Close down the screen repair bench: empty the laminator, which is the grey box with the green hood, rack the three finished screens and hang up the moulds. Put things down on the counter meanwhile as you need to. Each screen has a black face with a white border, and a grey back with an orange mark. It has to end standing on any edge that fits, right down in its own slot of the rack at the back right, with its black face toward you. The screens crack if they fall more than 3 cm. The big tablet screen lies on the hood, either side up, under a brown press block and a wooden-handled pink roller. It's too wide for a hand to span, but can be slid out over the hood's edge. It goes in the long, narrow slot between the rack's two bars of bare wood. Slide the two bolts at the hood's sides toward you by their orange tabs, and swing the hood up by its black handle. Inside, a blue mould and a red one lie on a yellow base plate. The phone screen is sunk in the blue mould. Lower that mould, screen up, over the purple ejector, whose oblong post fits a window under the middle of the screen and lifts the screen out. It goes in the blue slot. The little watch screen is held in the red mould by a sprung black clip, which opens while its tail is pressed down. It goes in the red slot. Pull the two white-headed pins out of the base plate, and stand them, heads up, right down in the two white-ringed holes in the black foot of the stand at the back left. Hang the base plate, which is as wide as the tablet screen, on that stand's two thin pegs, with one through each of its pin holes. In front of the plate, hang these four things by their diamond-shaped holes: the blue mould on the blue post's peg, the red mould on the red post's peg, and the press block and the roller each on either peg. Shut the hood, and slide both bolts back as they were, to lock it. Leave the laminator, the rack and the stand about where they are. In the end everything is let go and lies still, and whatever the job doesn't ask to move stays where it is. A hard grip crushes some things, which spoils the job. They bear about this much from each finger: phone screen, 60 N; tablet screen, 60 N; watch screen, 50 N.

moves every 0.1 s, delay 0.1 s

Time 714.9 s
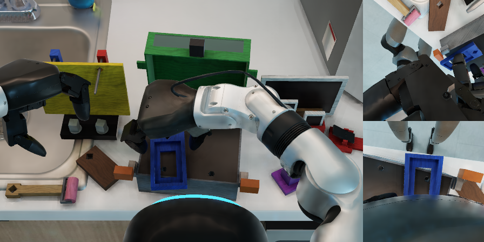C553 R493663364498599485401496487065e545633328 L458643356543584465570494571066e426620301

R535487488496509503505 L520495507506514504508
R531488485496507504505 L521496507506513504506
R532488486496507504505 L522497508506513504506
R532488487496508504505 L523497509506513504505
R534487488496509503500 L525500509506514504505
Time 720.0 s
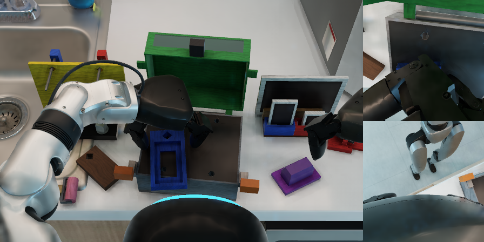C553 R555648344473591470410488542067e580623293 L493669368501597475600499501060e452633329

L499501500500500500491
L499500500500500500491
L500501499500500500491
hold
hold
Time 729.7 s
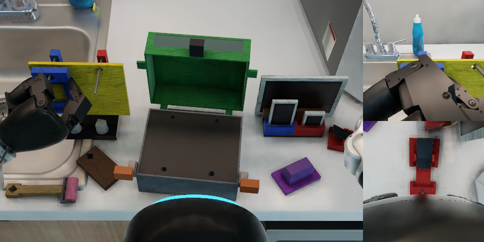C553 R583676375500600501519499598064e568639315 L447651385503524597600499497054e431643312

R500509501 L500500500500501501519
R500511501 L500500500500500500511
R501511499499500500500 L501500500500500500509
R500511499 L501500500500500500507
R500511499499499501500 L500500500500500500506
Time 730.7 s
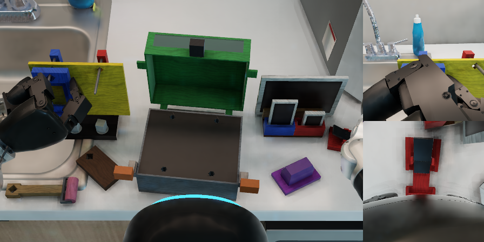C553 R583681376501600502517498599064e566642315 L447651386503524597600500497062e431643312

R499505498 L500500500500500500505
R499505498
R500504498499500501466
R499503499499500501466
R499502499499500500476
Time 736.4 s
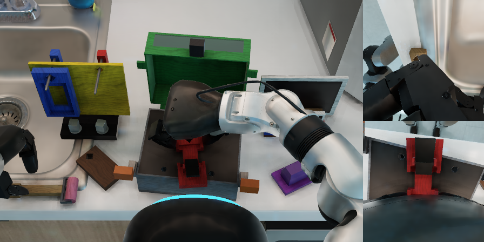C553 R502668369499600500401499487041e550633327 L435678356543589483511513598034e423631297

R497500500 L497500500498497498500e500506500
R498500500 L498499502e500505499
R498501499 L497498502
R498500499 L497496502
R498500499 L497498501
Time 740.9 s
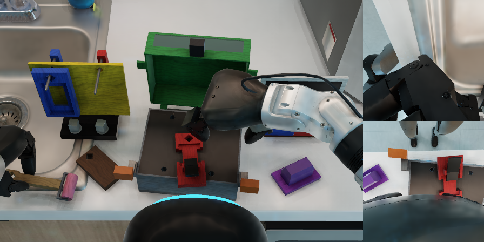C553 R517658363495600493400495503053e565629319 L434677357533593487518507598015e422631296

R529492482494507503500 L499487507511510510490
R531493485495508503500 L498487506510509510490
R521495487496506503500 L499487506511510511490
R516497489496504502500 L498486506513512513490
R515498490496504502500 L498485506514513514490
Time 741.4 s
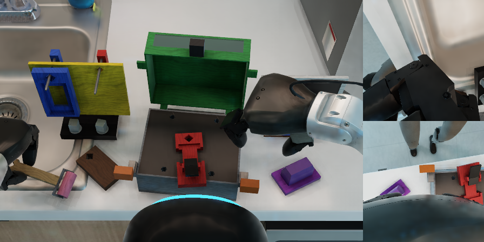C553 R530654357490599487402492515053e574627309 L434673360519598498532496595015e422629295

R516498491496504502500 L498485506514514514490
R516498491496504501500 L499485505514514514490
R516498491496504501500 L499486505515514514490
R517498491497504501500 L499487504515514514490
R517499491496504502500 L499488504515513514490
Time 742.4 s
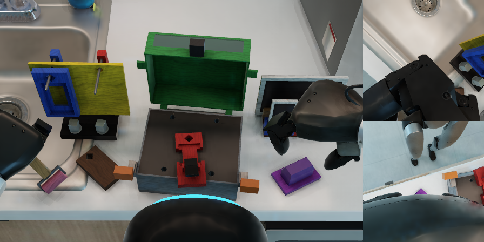C553 R544650350483597481405489529053e579623298 L435665364490592538572480567015e422626291

R519499492496505501500 L499487507515512515490
R519499492496505501500 L500486508515512515490
R518500492496506501500 L502486507515512515490
R519500492496506501500 L503486506514512515490
R519501491495505501500 L504485505514512514490
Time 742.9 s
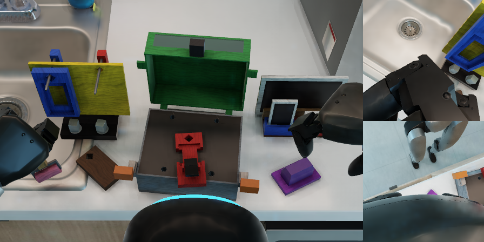C553 R551648346480596480407488536053e580621293 L436661366483578560587484546015e422627292

R513502494496504501500 L507485503514512514490
R507503496497502501500 L509485502515512514490
R504504498 L512484503515512515490
R504505498 L514484505514512515490
R504505499498502500500 L515485507512511513490
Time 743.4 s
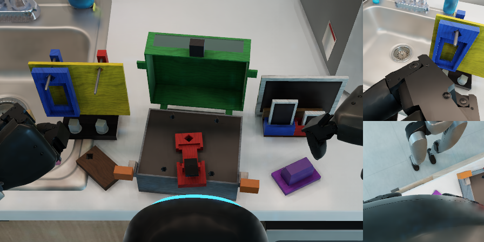C553 R554647345478595479409487539053e580620291 L441656367482561578596495526015e422628292

R503505498497502499500 L512486508511509511490
R502503499 L509488508509507509490
R502502499 L506489506507505507490
L502492507504502504490
L500494508
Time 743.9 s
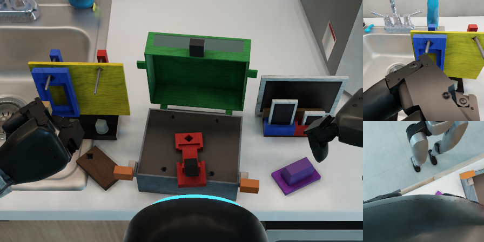C553 R555648344478595477409489540053e580620291 L447652369486548587599506513015e422630295

L498495510
L497495510
L497496510
L498495507
L498495504
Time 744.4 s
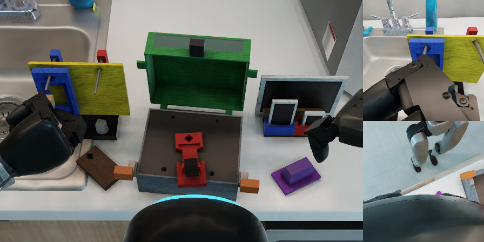C553 R555648344478595477409489540053e580620291 L447653373486548587599507512015e422632297

L498494502
L498494502
L499494502
L499494502
L499495502
L499496501
L499497501
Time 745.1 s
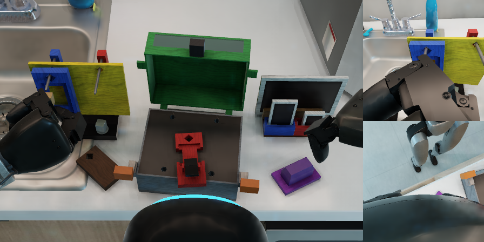C553 R555648344478595477409489540053e580620291 L447652373486547587599507513015e423632297

hold
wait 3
L499500501501500499490
L500500501501499498490
L500500502
L501500502501498498490
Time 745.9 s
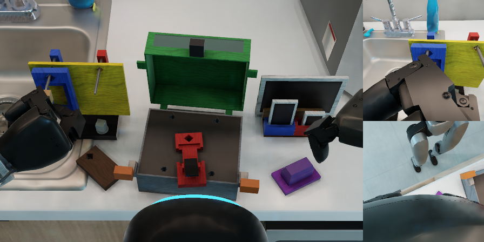C553 R555648344478595477409489540053e580620291 L446651374485546587599506514015e423633297

L501501502501498497490
L500501502501498497490
L501502502
L500502503
L500502503
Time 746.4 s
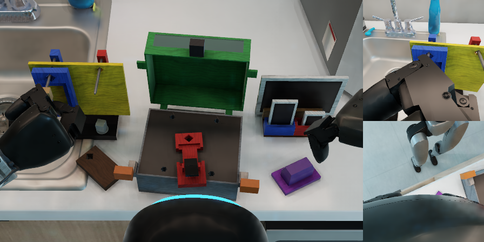C553 R555648344478595477409489540053e580620291 L446651375484546588599503516015e423633298

L500502503
L501502503
L502501503
L502502504
L502502504
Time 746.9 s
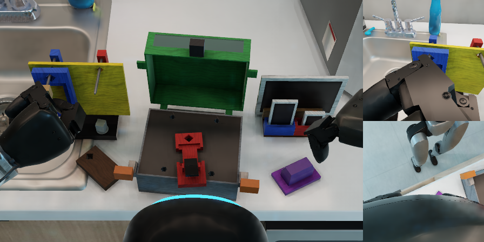C553 R555648344478595477409489540054e580620291 L446651376484546588599502517015e423634299

L501502502
L501502501
L501502500
L501502500
L502502500
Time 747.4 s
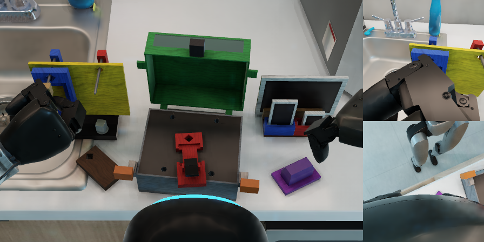C553 R555648344478595477409489540054e580620291 L446651377484546588599502517015e423635300

L501502500
hold
hold
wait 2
L500500505
L500500508
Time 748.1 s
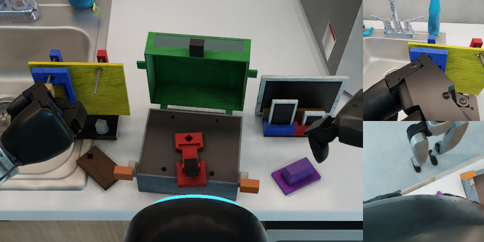C553 R555648344478595477409489540054e580620291 L447651377485546588599502516015e424635300

L500501508
L498502507
L499501507
L499500508
L499500506
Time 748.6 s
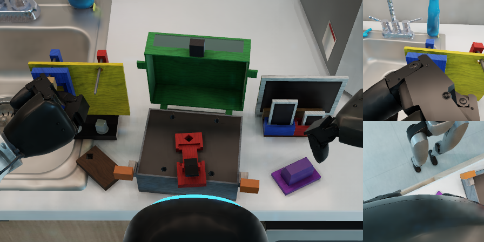C553 R555648344478595477409489540054e580620291 L447652381485546588599502516015e425637303

L499502504
L499504502
L500503501
hold
hold
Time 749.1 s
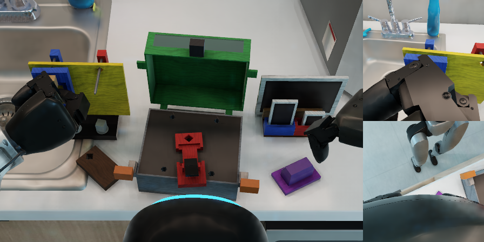C553 R555648344478595477409489540054e580620291 L447652382485546587599502516015e425637304

hold
L500500500500500500519
L500500500500500500519
L500500494500500500515
L500499487500500500510
L500498482500501500507
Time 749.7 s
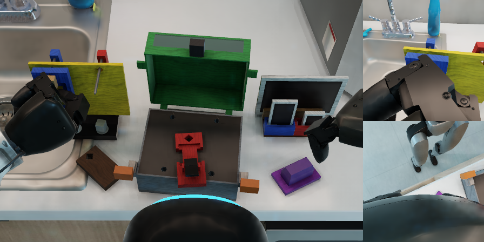C553 R555648344478595477409489540054e580620291 L446653381484546587599503516022e425637303

L501495482501500499506
L505504482494502498540
L508514480486504496540
L515518482480505496532
L520519483477506495521
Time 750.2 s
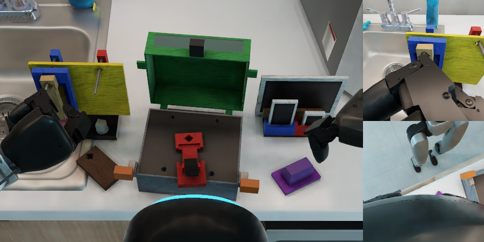C553 R555648344478595477409489540054e580620291 L448655373487553584599503513046e423633298

L526515483476505496514
L527512482477504496510
L531510481476504496507
L533510481476503496506
L535507483476503496506
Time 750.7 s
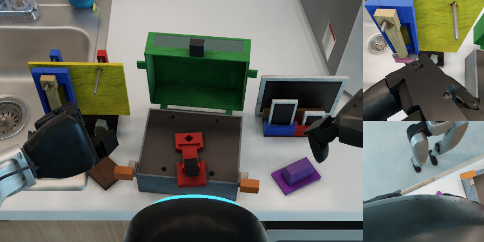C553 R555648344478595477409489540054e580620291 L459660366495578562600502506058e423630299

L537506484476503496505
L536503490476502497505
L535502495476501498505
L533502502476501498505
L530503507475500499505
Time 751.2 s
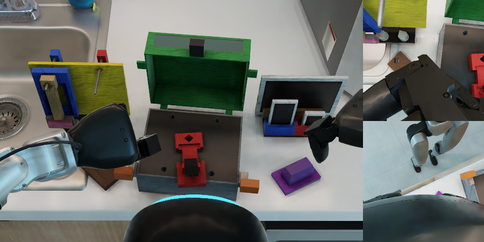C553 R555648344478595477409489540054e580620291 L476661362500594533600500501059e427631308

L529503511475500499500
L529502514475499499500
L526501514477498500500
L523500512480498500500
L520500509484499500500
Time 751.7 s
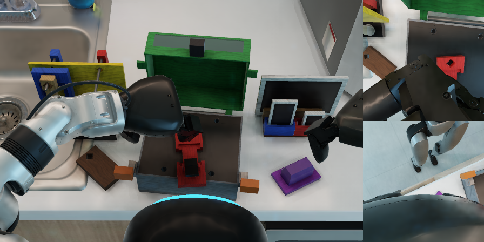C553 R555648344478595477409489540054e580620291 L491662367499600499600501500059e441632323

L510500506490498499500
L508499504492499499500
L510499503493499500500
L513499503493500500500
L509498503495499500500
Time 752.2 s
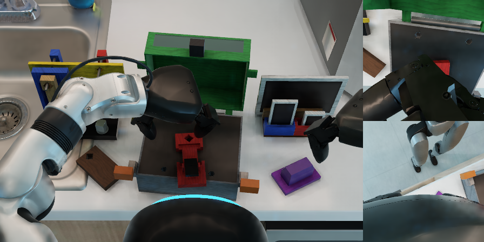C553 R555648344478595477409489540054e580620291 L497663369499599484600502502059e451632329

L508498502495500499500
L508497502496500499500
L509497502495500499500
L508497502496500500500
L505497501
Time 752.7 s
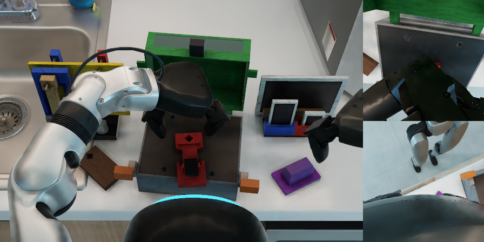C553 R555648344478595477409489540054e580620291 L501664370499597476600502503059e457632331

L502497500
L501497499
L502497499
L502497499
L501497500
L501497499
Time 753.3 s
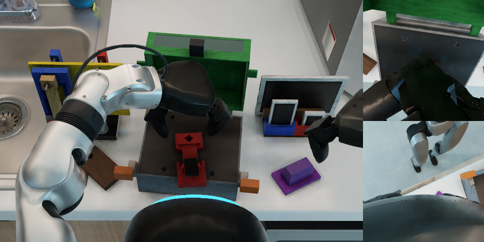C553 R555648344478595477409489540054e580620291 L501664371499597475600502503059e459631331

L501498500
hold
hold
hold
hold
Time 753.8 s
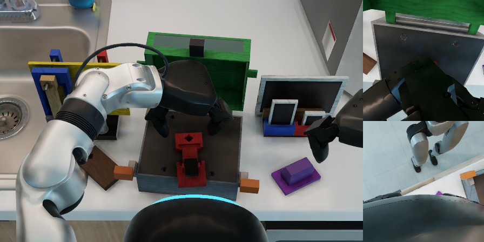C553 R555648344478595477409489540054e580620291 L501664370499597475600502502059e460631331

L501505499
L501508499
L500510499
L498511500
L498511499
L498512499
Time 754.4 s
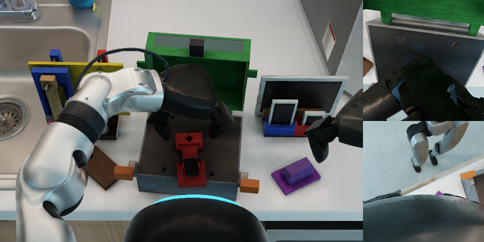C553 R555648344478595477409489540054e580620291 L502666370499597475600501502059e459632331

L499511499
L498509500
L499508499
L499506499
L499505499
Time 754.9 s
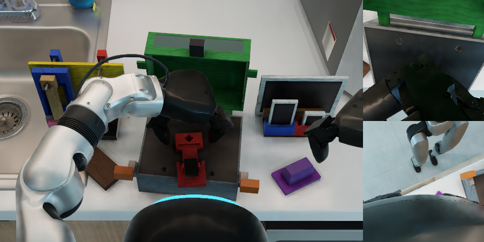C553 R555648344478595477409489540054e580620291 L502668370499597475600501502059e459633331

L499504500
L499503500
L498503499499499501468
L499503499499499500468
L499502500499500500478
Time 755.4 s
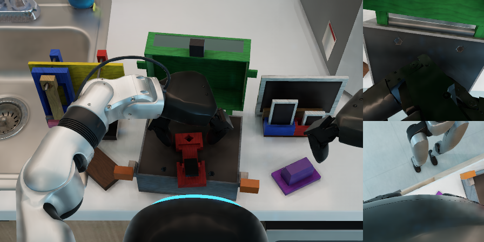C553 R555648344478595477409489540054e580620291 L502669370499597475600502503048e459634331

L500500500500500500491
L499499500500500500491
L500500500500500500491
hold
hold
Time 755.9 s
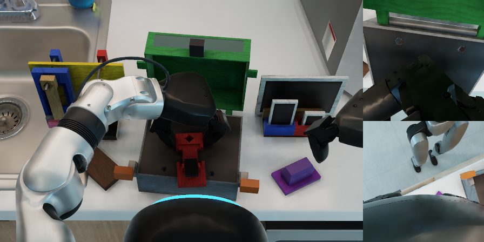C553 R555648344478595477409489540054e580620291 L501670370499597475600502503042e459634331

hold
hold
L501490500
L501480499
L489474495506501499490
L476474491513502499490
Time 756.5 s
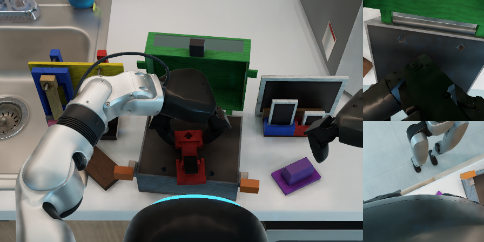C553 R555648344478595477409489540054e580620291 L500666370498597475600503503042e457633330

L475478488515503499490
L479482485516505500490
L476482485517505500490
L478484487515504500490
L477486487517504500490
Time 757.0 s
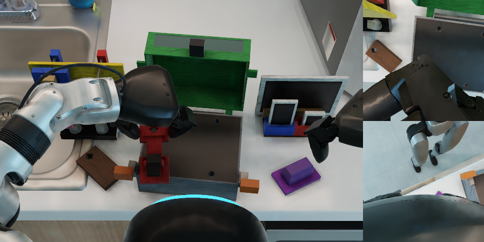C553 R555648344478595477409489540054e580620291 L486658366498600496600502501042e440629322

L473487487520504500490
L479490491516503500490
L482491491517504500490
L477491491520503500490
L469493492523502502490
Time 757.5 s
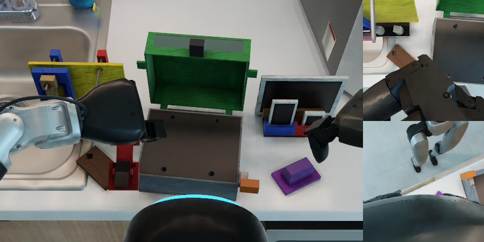C553 R555648344478595477409489540054e580620291 L475654361499598520600502498042e429627311

L475492494525503502490
L480495499525503502490
L484496502526502502490
L491498506526502501490
L494499508527501501490
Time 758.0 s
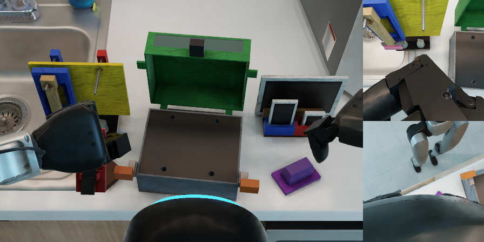C553 R555648344478595477409489540054e580620291 L464653360499586551600503497042e423625297

L498499509527501501490
L498500509526500502490
L500496508526500502490
L502494507525501501490
L503490506525501501490
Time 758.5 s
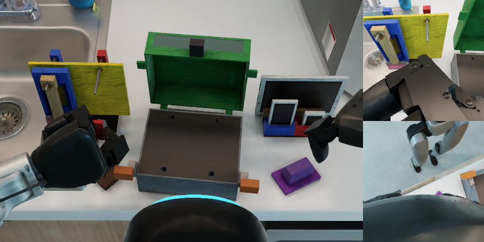C553 R555648344478595477409489540054e580620291 L464653363500561579600504498042e422629296

L503488506525501501490e500522502
L501484508525499501490e501523504
L501480511526499500490
L500481512519499501490
L498492510509499501490
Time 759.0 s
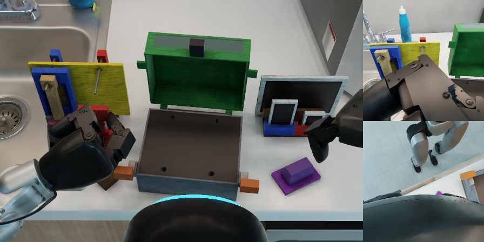C553 R555648344478595477409489540054e580620291 L466648367502531595600502498042e423638298

L498496508503499502490
L499499508
L499500508
L499501505
L499501502
